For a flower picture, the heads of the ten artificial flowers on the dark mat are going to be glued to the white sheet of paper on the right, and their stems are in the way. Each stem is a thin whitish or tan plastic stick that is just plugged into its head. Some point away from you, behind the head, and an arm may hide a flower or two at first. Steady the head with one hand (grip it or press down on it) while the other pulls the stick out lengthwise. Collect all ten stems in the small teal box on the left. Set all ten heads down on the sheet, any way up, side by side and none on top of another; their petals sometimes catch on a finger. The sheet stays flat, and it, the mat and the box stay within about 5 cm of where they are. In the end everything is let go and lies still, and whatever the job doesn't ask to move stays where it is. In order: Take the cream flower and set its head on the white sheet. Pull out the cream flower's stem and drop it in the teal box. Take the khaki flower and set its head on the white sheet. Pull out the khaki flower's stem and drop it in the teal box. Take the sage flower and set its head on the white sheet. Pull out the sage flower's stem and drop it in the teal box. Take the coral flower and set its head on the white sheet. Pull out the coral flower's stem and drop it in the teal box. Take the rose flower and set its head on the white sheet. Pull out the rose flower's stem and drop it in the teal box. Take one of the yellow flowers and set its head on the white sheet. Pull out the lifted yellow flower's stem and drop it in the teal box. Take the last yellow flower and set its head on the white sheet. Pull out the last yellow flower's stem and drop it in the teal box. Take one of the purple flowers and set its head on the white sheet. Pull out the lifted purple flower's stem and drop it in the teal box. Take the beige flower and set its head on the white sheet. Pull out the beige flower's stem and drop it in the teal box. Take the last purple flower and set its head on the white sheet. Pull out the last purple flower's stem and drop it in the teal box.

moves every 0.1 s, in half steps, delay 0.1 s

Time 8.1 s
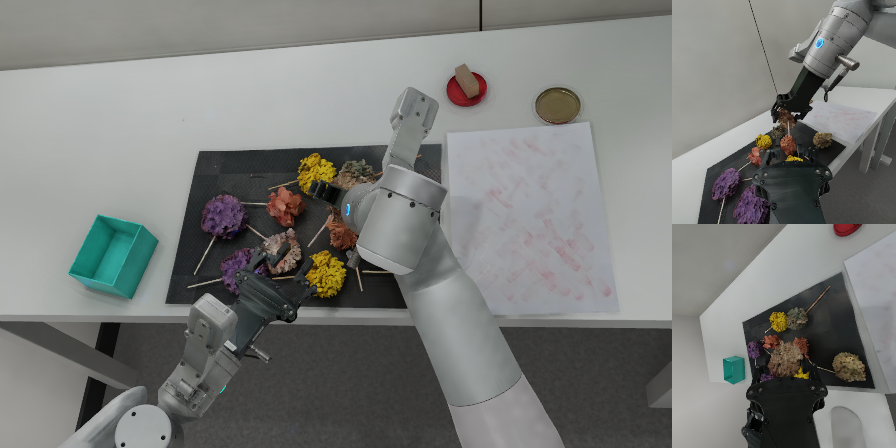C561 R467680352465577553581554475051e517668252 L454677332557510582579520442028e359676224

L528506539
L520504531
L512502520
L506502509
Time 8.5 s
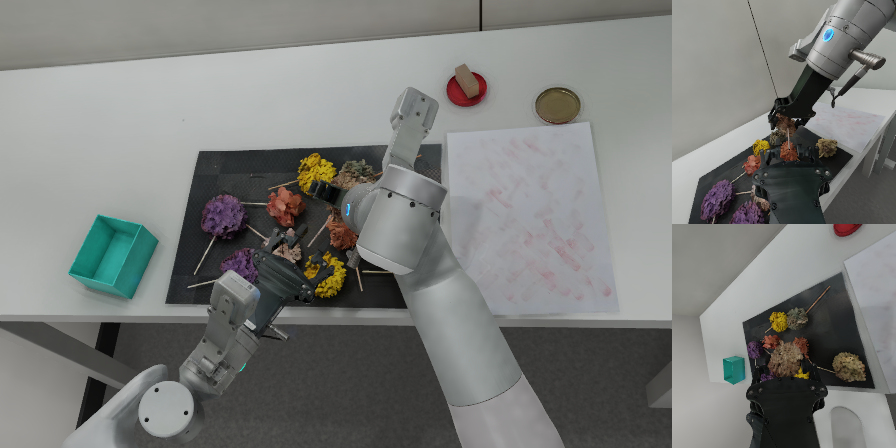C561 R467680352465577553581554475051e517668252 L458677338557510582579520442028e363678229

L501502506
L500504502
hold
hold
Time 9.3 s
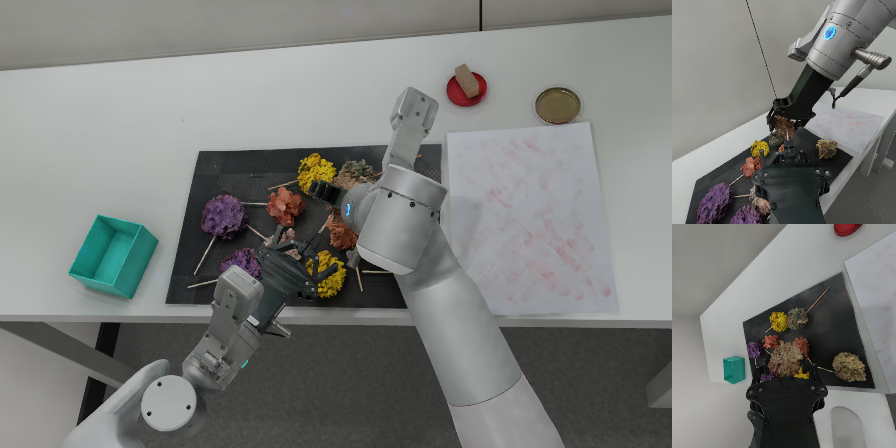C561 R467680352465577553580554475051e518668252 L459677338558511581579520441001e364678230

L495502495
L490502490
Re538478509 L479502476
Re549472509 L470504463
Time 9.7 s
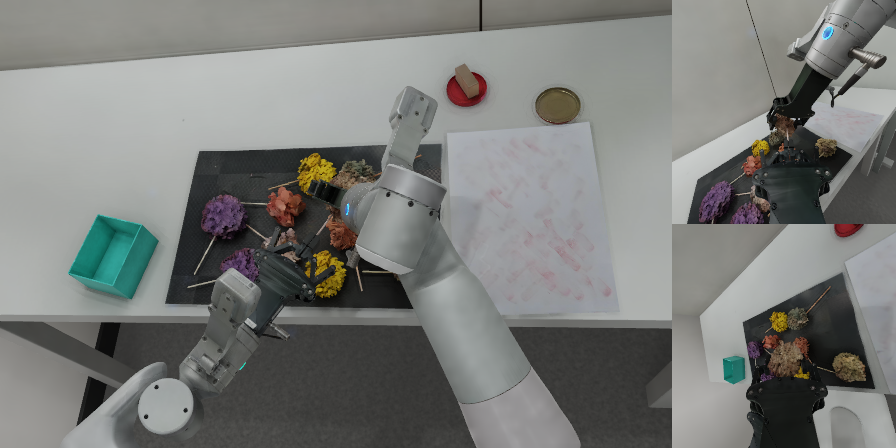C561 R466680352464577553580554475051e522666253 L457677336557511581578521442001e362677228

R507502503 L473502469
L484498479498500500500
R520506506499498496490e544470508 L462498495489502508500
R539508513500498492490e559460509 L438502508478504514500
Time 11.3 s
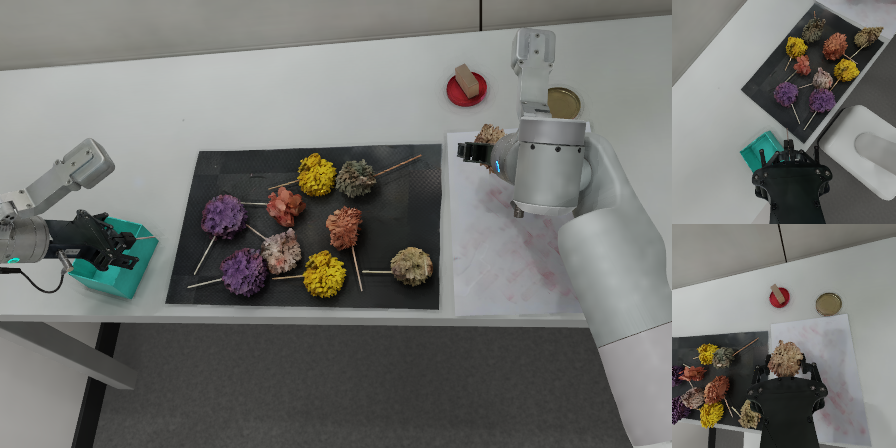C561 R522689371490580559598517494051e548644255 L388683344531590530561505421001e332633255

R606512532504496481490e526452507 L417496525476504521500
R606510532506496480490e522452508 L427498523477506519500
R598516531507496482490 L448520516482504514500
R584526530506496487490 L468534513489502508500e516474527
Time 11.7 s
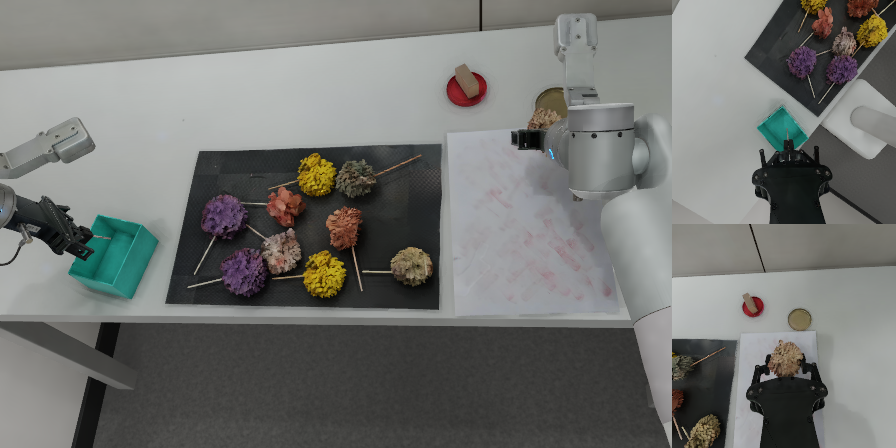C561 R538692377497579561600505499051e550639257 L373684348519597515559501419001e334623263

R554540526504500491490 L488556502493502504500e509490513
R527550523 L494564501
R510550518 L505564497
R513542516 L505558493
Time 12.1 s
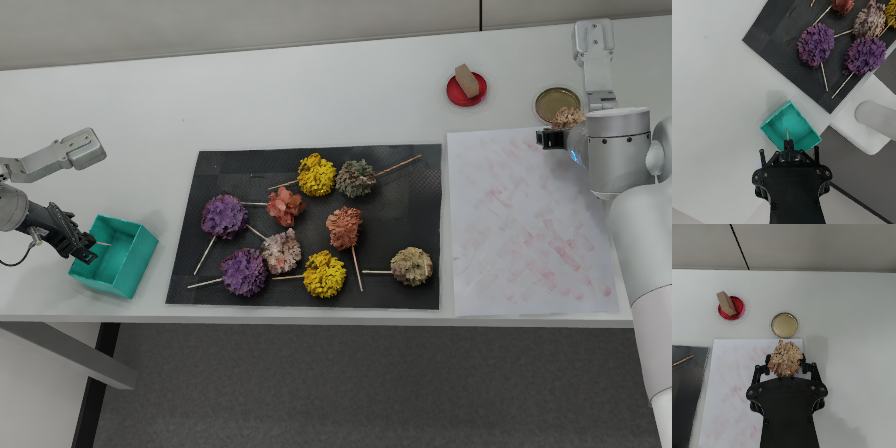C561 R545703382501578562600499500051e546638261 L370696349516598511559500419001e337623266

R513522512 L505534497
R512508508 L505518497
R513498506 L508506498e500490502
R513494504 L508504498e498490500
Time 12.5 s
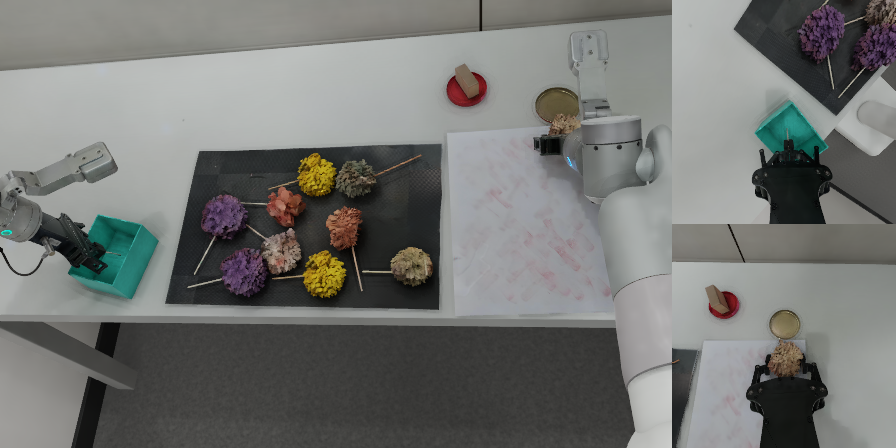C561 R545707383501578562600499500051e543638264 L370701349517598511559499419001e337625266

R513492502
R513492502
R513492502
R513494502
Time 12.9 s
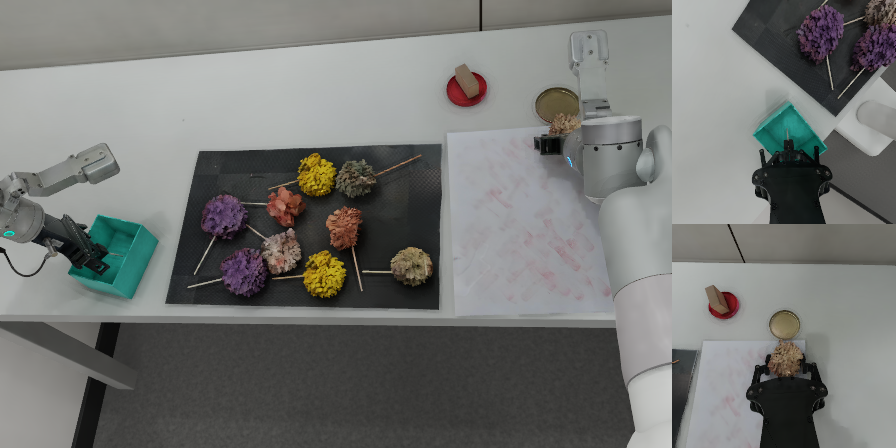C561 R546707384501578563600499500051e543638264 L370701349517598511559499419001e337624266

R506496501
R504498501
hold
hold
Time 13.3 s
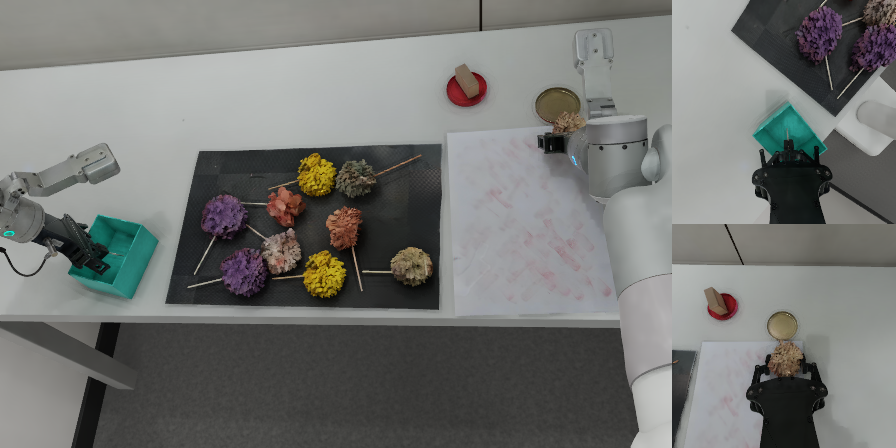C561 R547706384501578563600499499051e543638264 L370701349517598511558499419001e337624266

hold
hold
R500500500500498500521 L500500500500500500528
R500500500500498500521 L500500500500500500528
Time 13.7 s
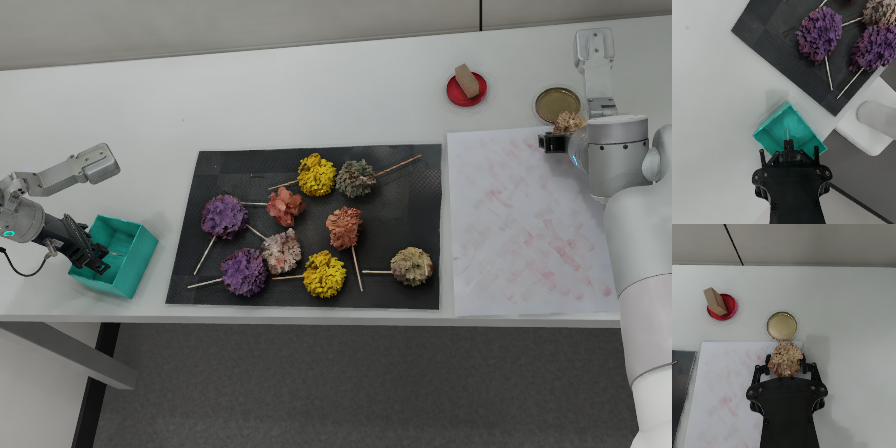C561 R547706384500578563600500500053e544638263 L371701349517598511558499419006e337624266

R504492497500500500517 L500492500500500500521
R501486494 L500486500
R501460485 L498460500
R500442478 L498440498
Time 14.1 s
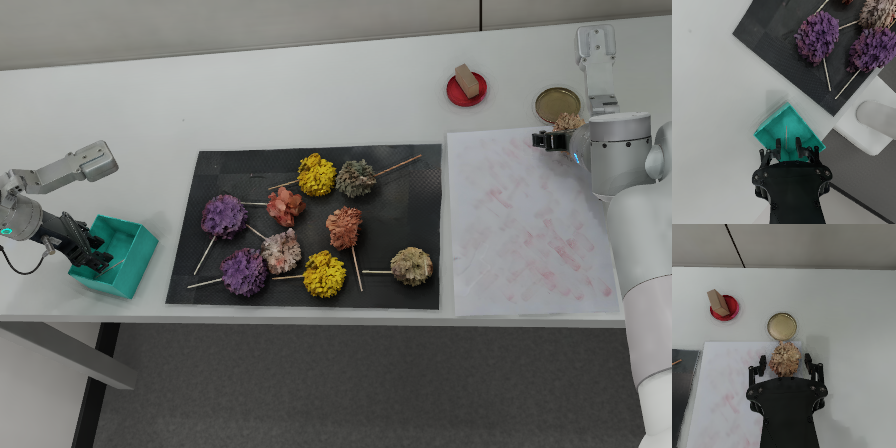C561 R547703383501578563600499500070e545637262 L371698349517598510558499418028e337623266

R495438474500496500500 L502438502502500500500
R486448472500492500500 L508448500504502497500e491462496
R457468456500472500500 L529466494506506489500e487474486
R429484439498454500500 L544478493511512482500
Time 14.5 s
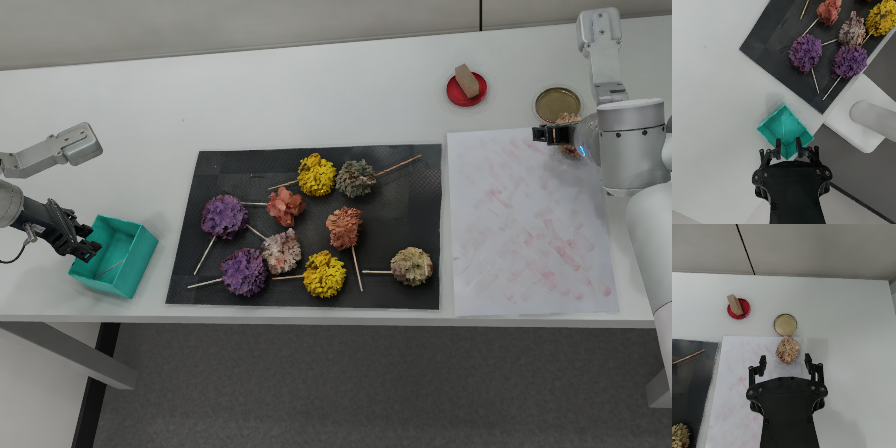C561 R544692378497577563600500506070e553634256 L373688348520597512556498417028e335618265

R409496420495440497500 L565488487513518473500
R397496414497434496500 L572492484512520469500
R393494413500432498500 L576494481512520469500
R395498411498430498500 L574492481514520469500
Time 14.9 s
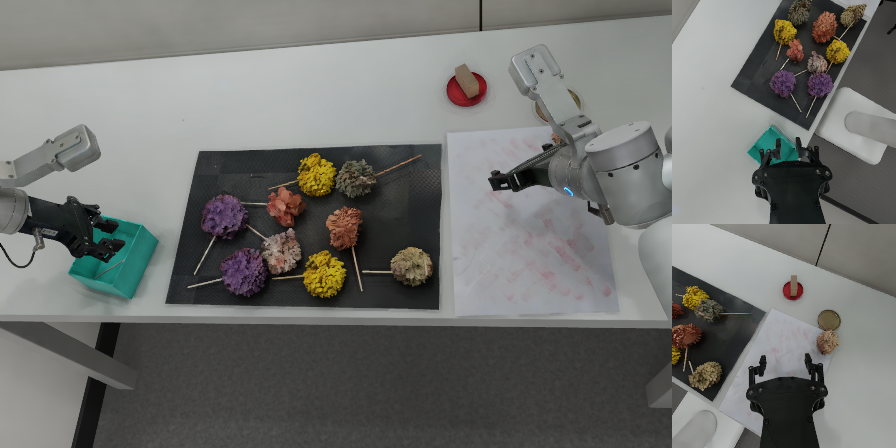C561 R521690360468578553585499553070e561629248 L389683346544588517543496410028e332620260

R397502412498432498500 L574492481514520469500
R395504415498432498500 L574492481512518469500
R402508418498436498500 L570494482511518471500
R408508427498442498500 L562496484511516473500
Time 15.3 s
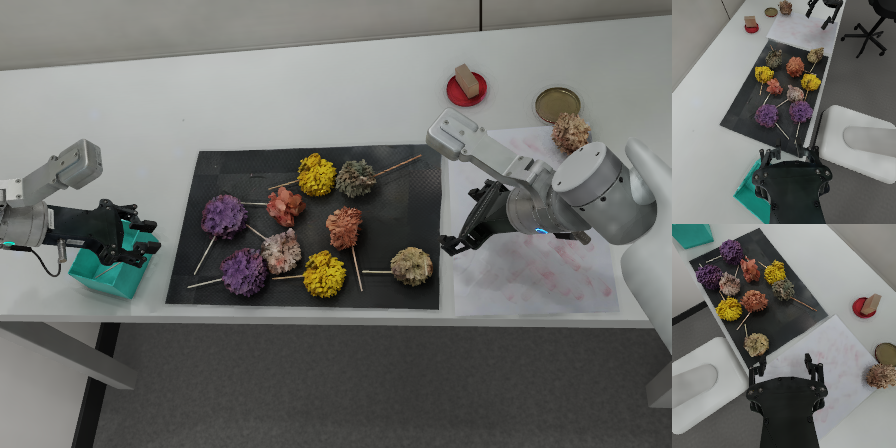C561 R500690343447579531549499587070e562625248 L404681343565574517528498404028e331623258

R437506451498462498500 L543498489507510482500
R464504474500480500500e493510507 L525502491502506491500
R488502490500492500500e496512501 L511500496
R493502493 L505502497
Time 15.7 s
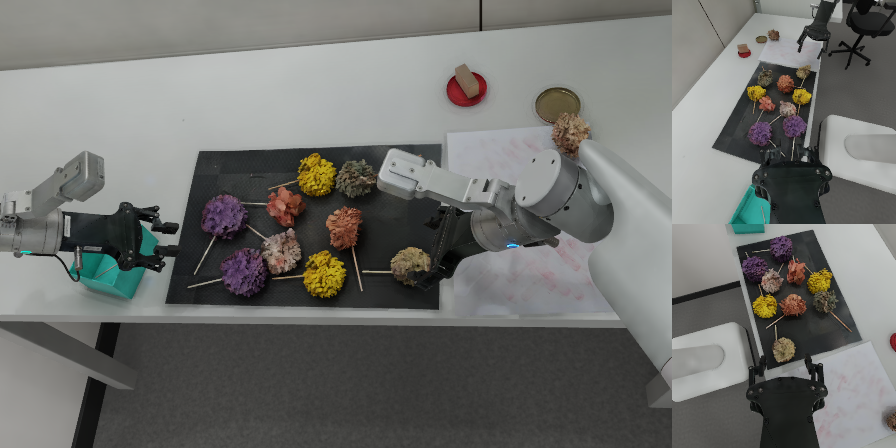C561 R492691336443580521533499594070e561625250 L410680341572568516523499403028e331625258

R497502496
R499504496
R499504496
R499502496
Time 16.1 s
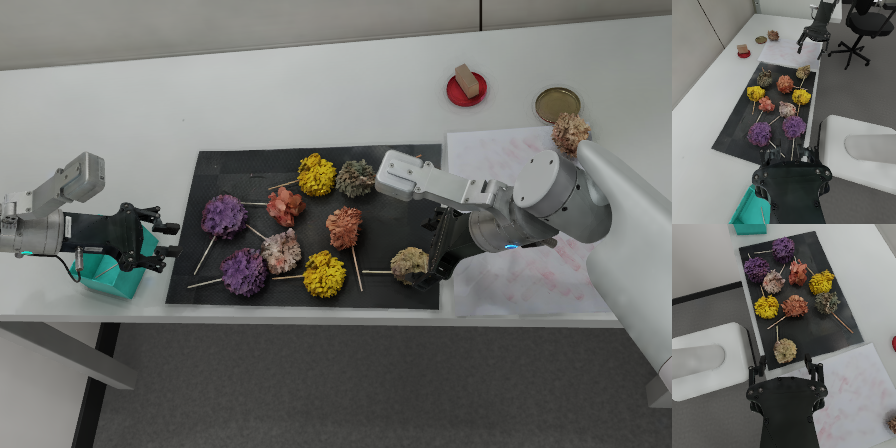C561 R491691336443580520532499595070e560626250 L410680341572568516523499403028e331625257

hold
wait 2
R498508500500496500500
R496514503500494500500
R491540506500490498500
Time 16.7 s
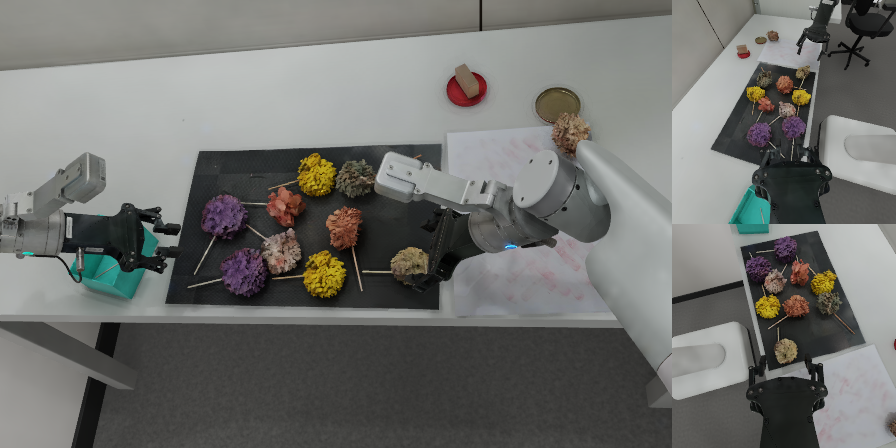C561 R491692336443580519530499595070e560627251 L411680341572567516523499403028e331626257

R485560509500488498500
R481566506498492498500
R484562503
R490542502
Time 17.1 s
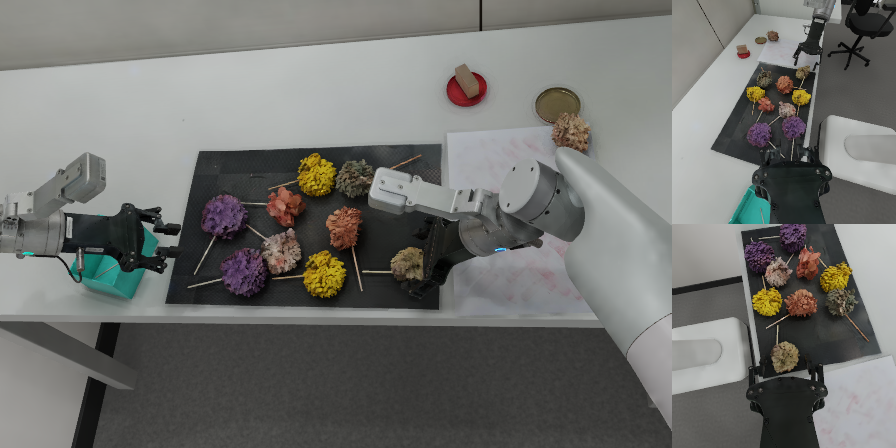C561 R488704338442580515524499597070e555630255 L411680341572567516523499403028e331626257

R496524499
R498510502
R500504500
hold
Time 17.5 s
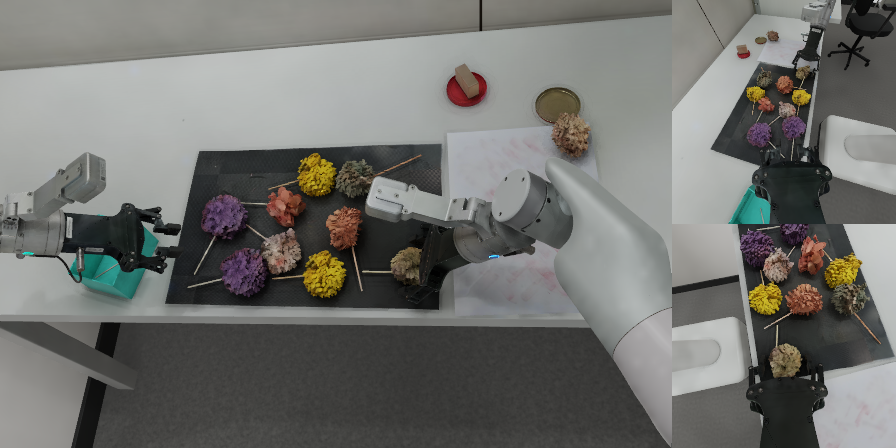C561 R487707338442580515524500597070e554632256 L411680341572567516523499403028e331626257

hold
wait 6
R500500500500500500460
R500500500500500500460 L498500500
R500500500500500500460 L504500501500502498500
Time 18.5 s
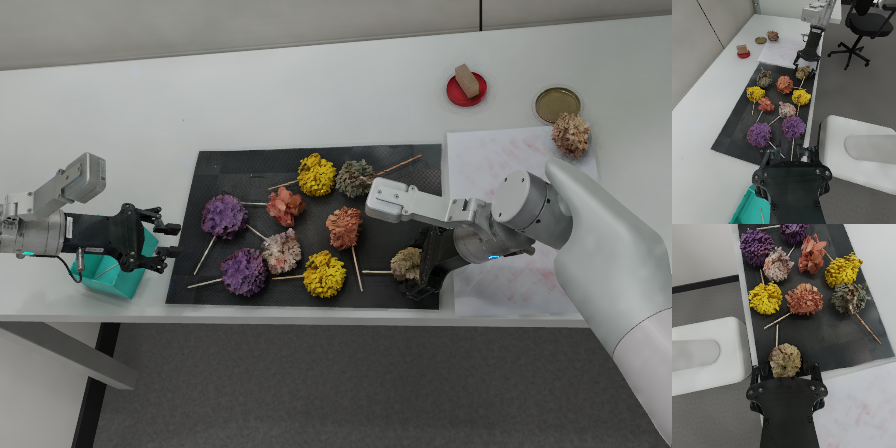C561 R487707338442580515524500597049e554632256 L411680341572567516523499403028e331626258

R500500502500500500461 L508500500501502496500
R500494502500500500464 L526500497508508488500
R500486500500500500464 L542500494513514483500
R498458500500500500464 L553502491514518479500
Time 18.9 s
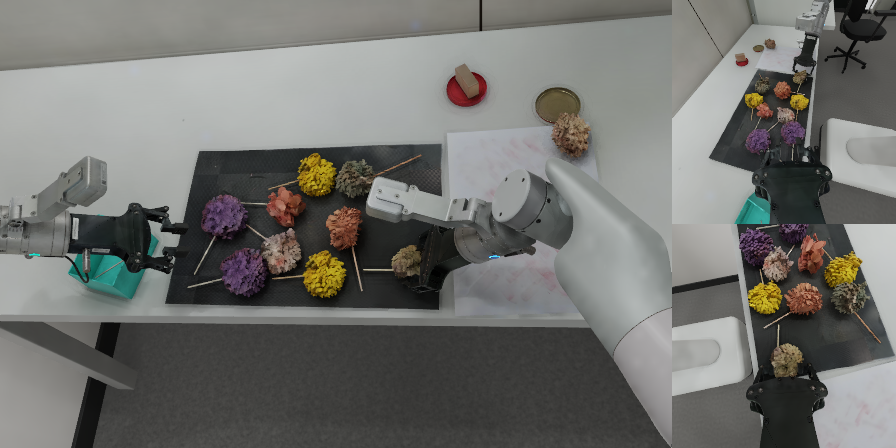C561 R487707338443581515524500597038e554632256 L415680341577562515519501402028e332627258

R498436502 L558502493515520475500
R489428506503498505490 L559504490515520475500
R481434506506494511490 L557504491515520475500
R453446507511488522490 L559502490515520475500
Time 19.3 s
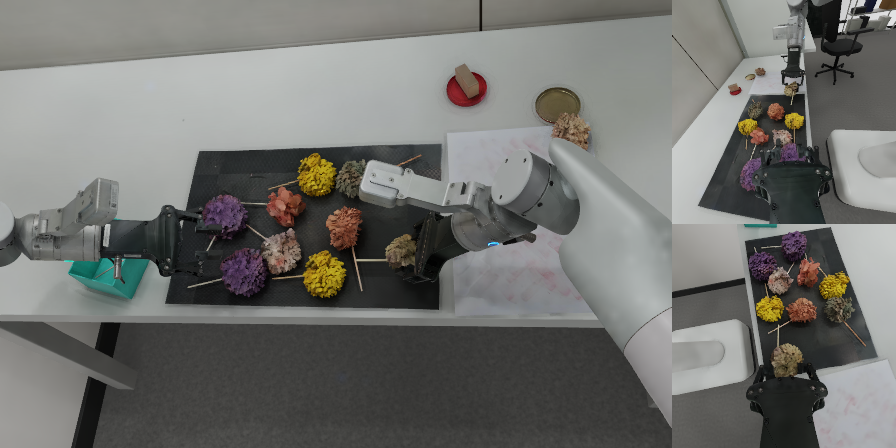C561 R485694338440578514523499597038e555629256 L429679338590543508503513401028e337634262

R426454509515482534490 L558504493516520476500
R417464504514480538490 L553502491514518477500
R419468504514480538490 L549502492512516479500
R444480505509486525490 L532504496507510486500
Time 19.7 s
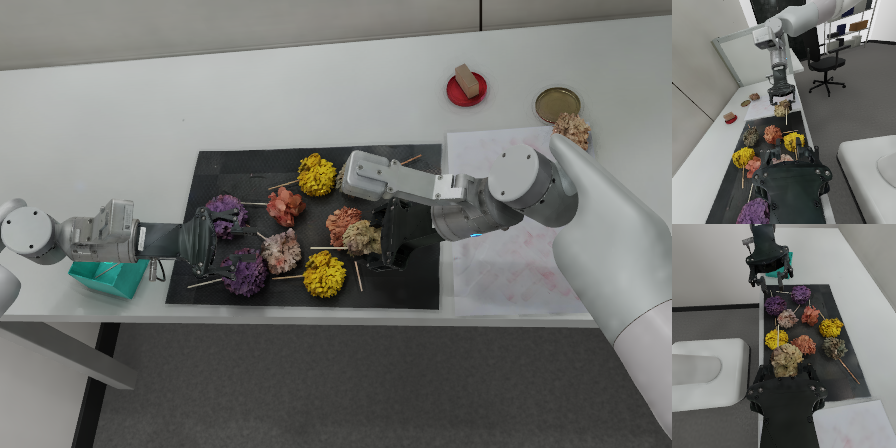C561 R470685339420558513510492599037e553632257 L441679336596527499493524403028e344640267

R470492502503494514490 L516504499505506493500
R488494500501498506490 L502502502
R496498499
R496498501
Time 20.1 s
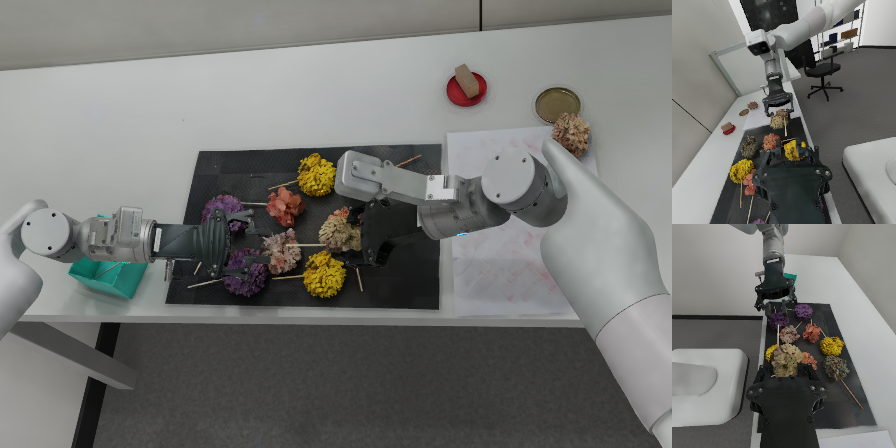C561 R466684340416554511508491599037e551634259 L443679336597524497491526404028e347642268

hold
hold
hold
hold
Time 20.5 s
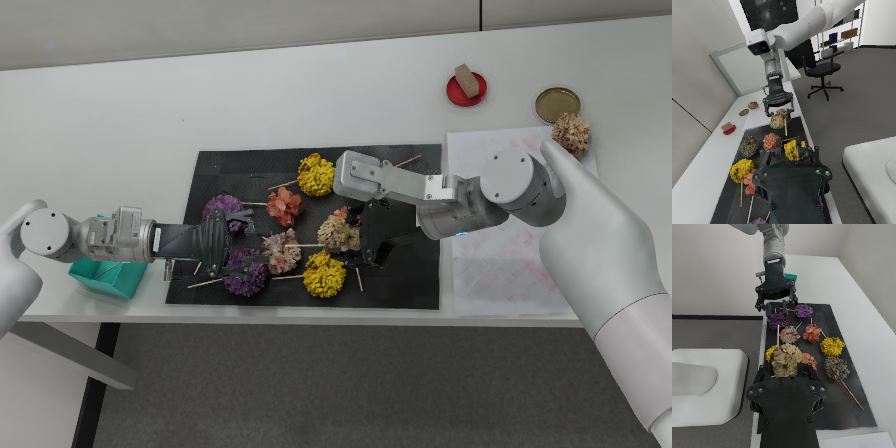C561 R466684340416554511508491599037e551634259 L443679336597524497491526404028e347643269

hold
L504500501
L509500502500498500500
L521502504
L531506500498498502500
L540512498
L546512497
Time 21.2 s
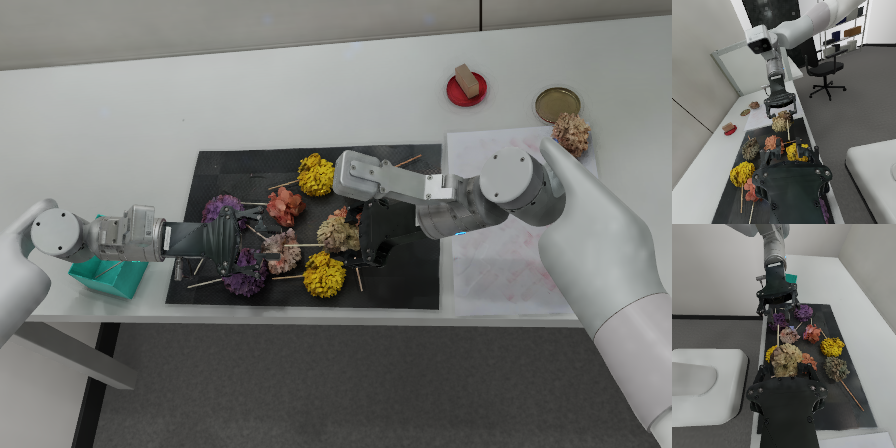C561 R466684340416554511508491599037e550634259 L448680337597525499493526404028e349643270

L536508497
L522506498
L508506500
L504504499
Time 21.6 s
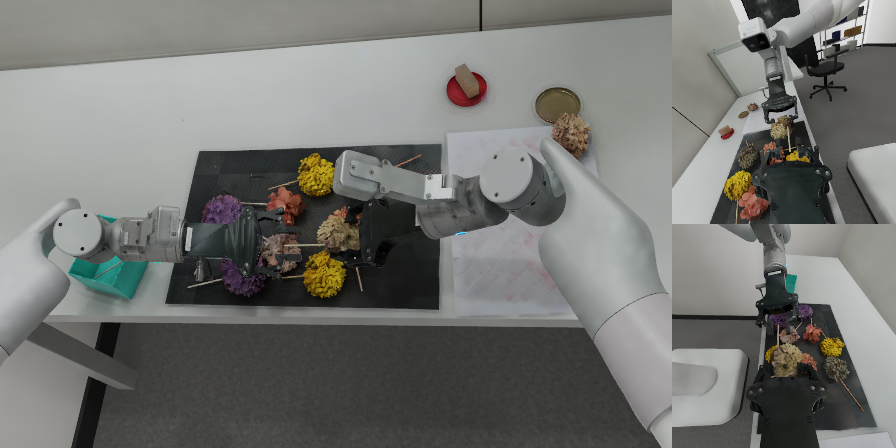C561 R466684340416554511508491599037e550634259 L453681336597524499492526404028e351644271

L500504500
hold
hold
hold
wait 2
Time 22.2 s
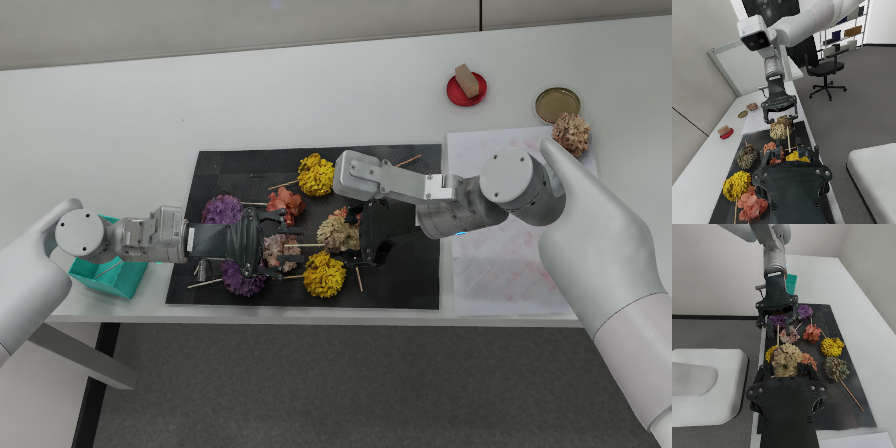C561 R466684340416554511508491599037e550634259 L453681336597525499492526404028e352644271

L500500500500500500472
L500500500500500500472
L500500500500500500484
hold
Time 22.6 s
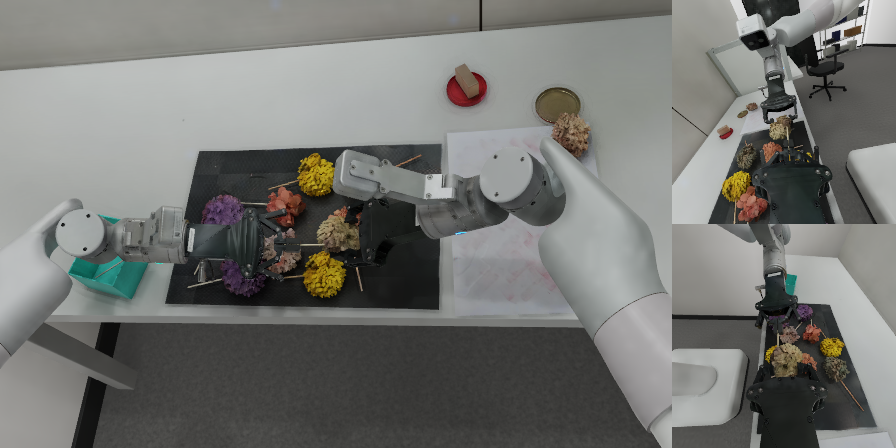C561 R466684340416554511508491599037e550634259 L453681336597525499492526404001e351644271

L492500502
L486500503
L466500505
L450502506
L458500506
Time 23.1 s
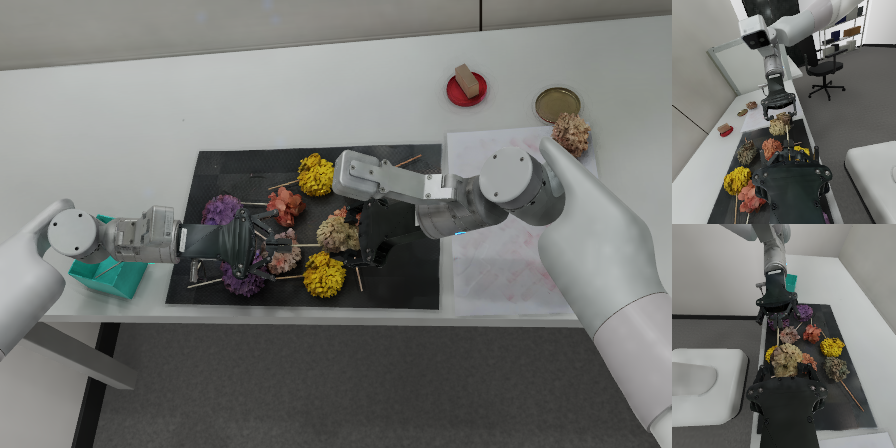C561 R466684340416554511508491599037e550634259 L449681337597525498492525404001e350644270

R502500500 L470500504500498500499
R521502514496514499490 L458498506494490511499
R540506529493526495490 L438500508488482523499
R566512546490542492490 L409496514483474536499
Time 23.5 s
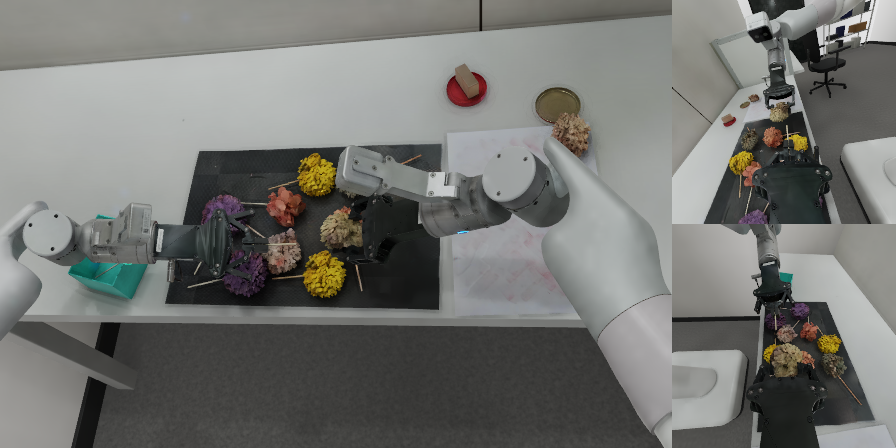C561 R470684343419555518517494598037e552634257 L439682338594533504497520402001e344639266

R581514557488552492490 L391496516478470543499
R591514559486556491490 L382490519479468547499
R589516560486556491490 L381492518479466547499
R590514562486558491490 L382488519479466547499
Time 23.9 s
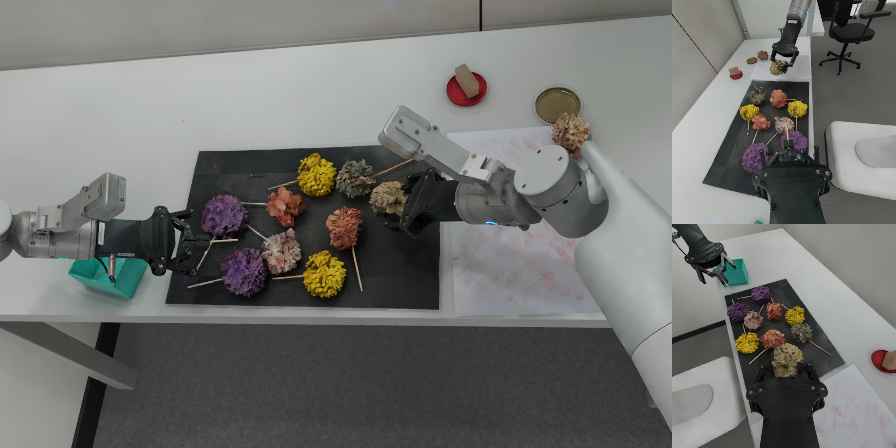C561 R488687356435563542554500584037e556633254 L415683342575565516517504402001e334628260

R590516562486558491490 L382490519479466547499
R588514562486556491490 L385488519478468545499
R586514562486556491490 L385490519478468545499
R584514563486558493490 L386492523478466545499
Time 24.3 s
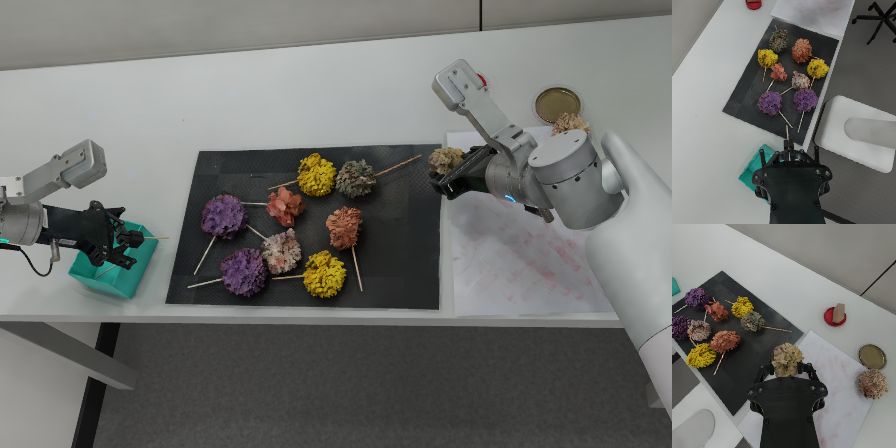C561 R507690369462573557585502553037e554634255 L389683345542589517541498409001e332620260

R584514563486558493490 L394496521480468543499
R570526555488548492490 L425516515485478529499
R555530552491540494490 L455534511491486518499
R530542539493524497490 L480556502494494509499
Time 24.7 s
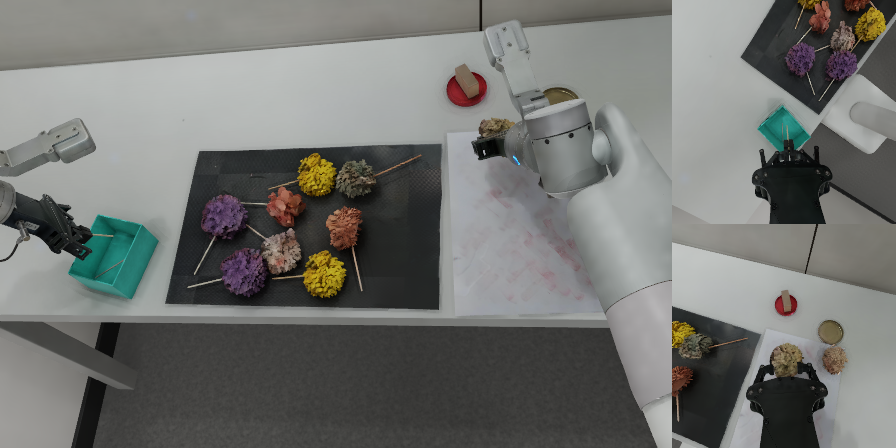C561 R523695380489580560598499519037e546637262 L371686348518598512557500418001e335617264

R506552529498508500490 L496568499
R500554518 L503566495
R498550513 L504554497
R498530509 L504532499
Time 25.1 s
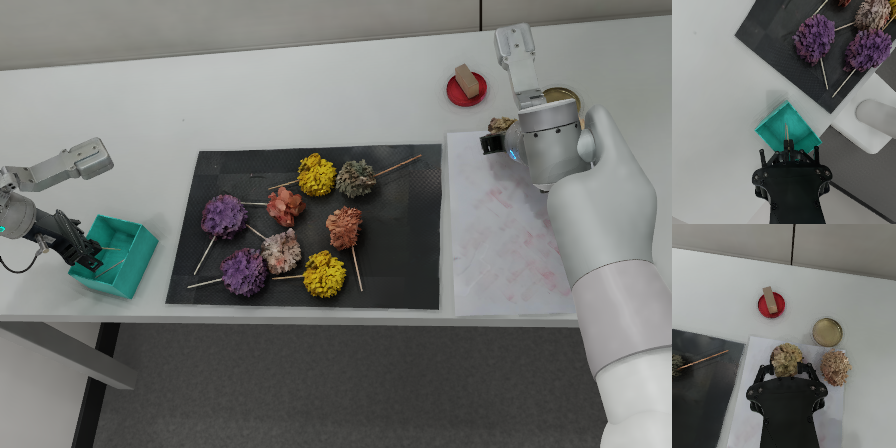C561 R524705385491580559599500515037e538639267 L370699348516598511558500418001e336620266

R497516505 L504518499
R499504504 L505506503e501492504
L504502501e500490502
L501498504
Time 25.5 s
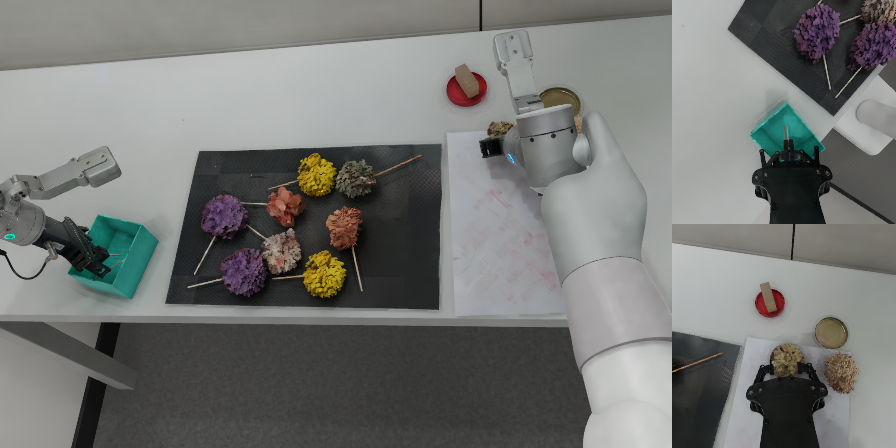C561 R524707386491580559599500515037e536639268 L371701348517598510558499419001e337621266

L503498504
L502498502
L504498501
hold
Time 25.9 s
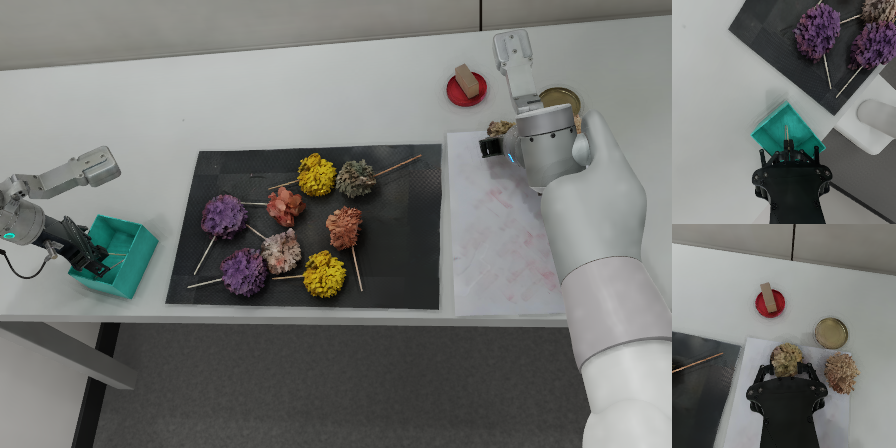C561 R524707386491580559599499515037e536639268 L371701348516598511558499418001e337620266

hold
hold
R500500498500500500535 L502500500500500500527
R500500498500500500535 L500500500500500500527
R502494498500502500530 L500492500500500500520
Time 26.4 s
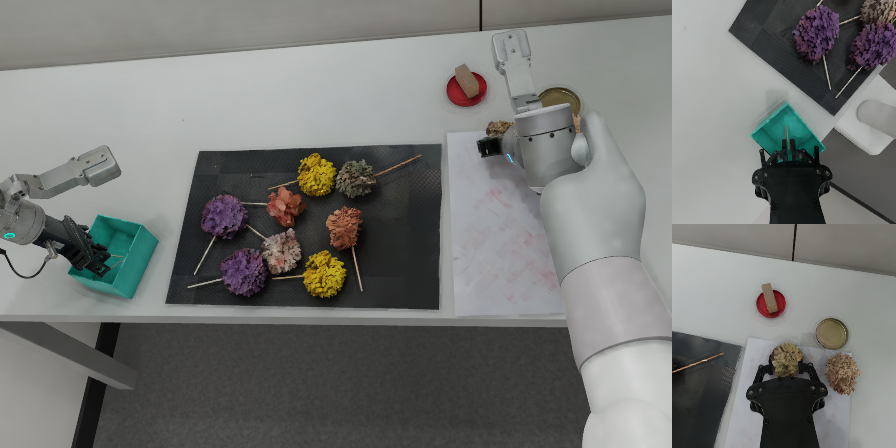C561 R523707386491580559599499516060e537639268 L371701348517598511557499418023e337620266

R505488493498502500511 L500486500500500500505
R503462485 L498462500
R506438480 L496442499
R500436482502498500500 L500436502502502502500
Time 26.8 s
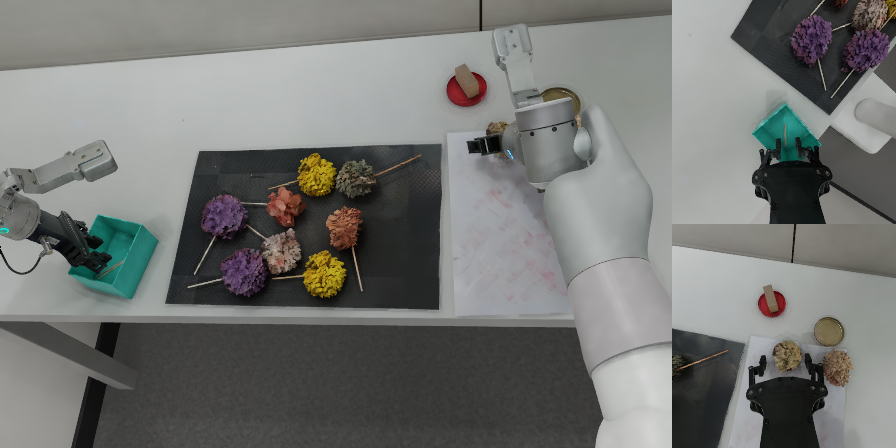C561 R524700383492581558599500515070e540638266 L372694348517598510557499418027e336617266

R493444483 L504444501502506502500
R460464482500486500500 L526456499509524502500
R431476483500476502500 L549462500515540503500
R409482481500472500500 L569462499517554503500e505466505
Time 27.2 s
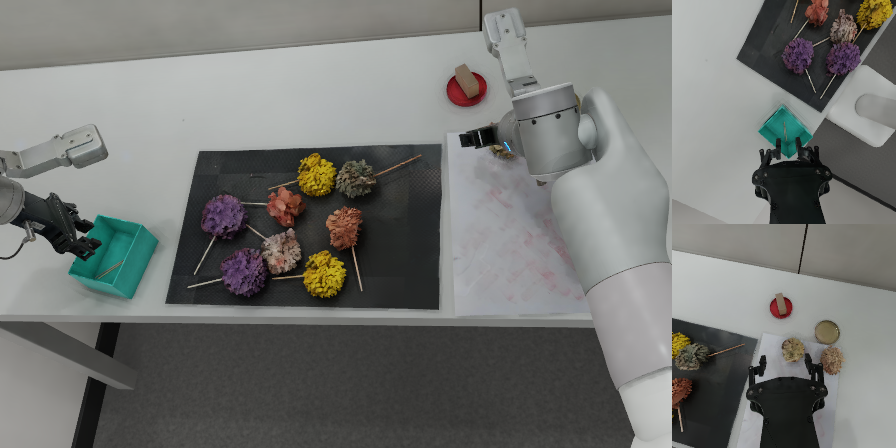C561 R518692380487580558598500522070e544637264 L376685348517598513546504411027e336613266

R402482479500470498500 L575458499519562504500e510462510
R392486479500466500500 L578454501520564506500
R392488479500466500500 L581456498520564506500
R394492478500466500500 L582458500520564506500
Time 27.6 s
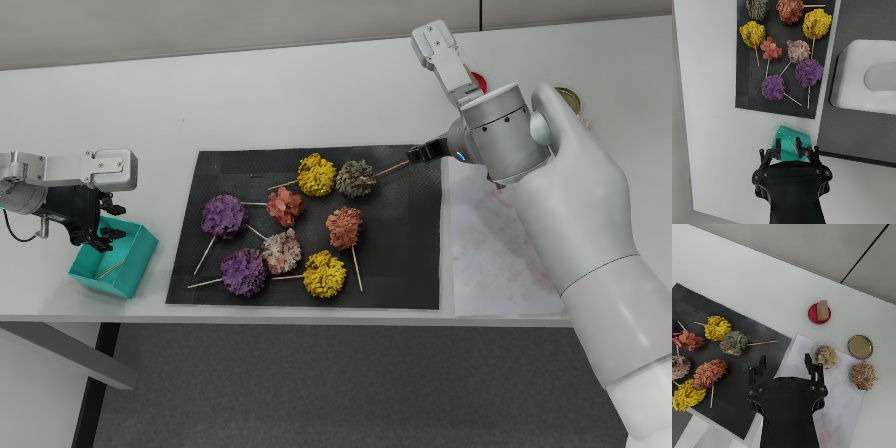C561 R496689376473581553589500545070e542634267 L394675348522596518497520402027e338607268

R392492479500466500500 L581458498519564504500
R400496481500470498500 L575460499519560504500
R407500482502472498500 L567462501517554505500e524470518
R438502488502482500500e483482518 L547474501511536504500e519468513
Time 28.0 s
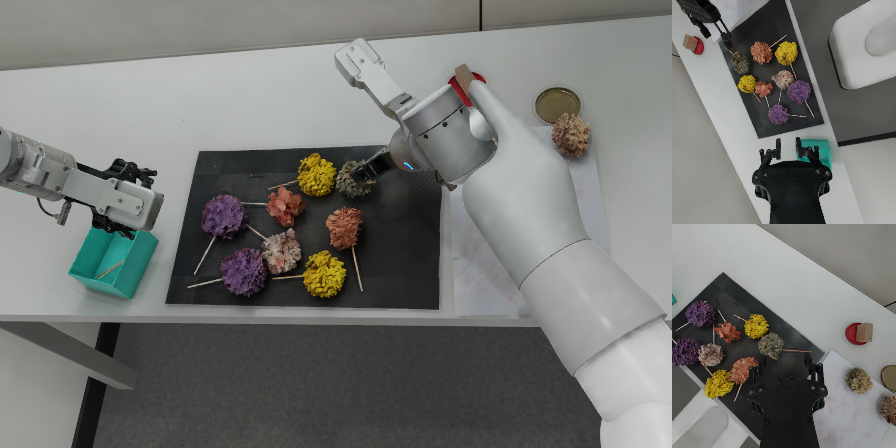C561 R475689372463581546577499564070e538632270 L410667348528594520454531417027e341604271

R468500494500490500500e492482510 L521486502507516503500
R494498501 L505494503502506500500
R496498501
hold
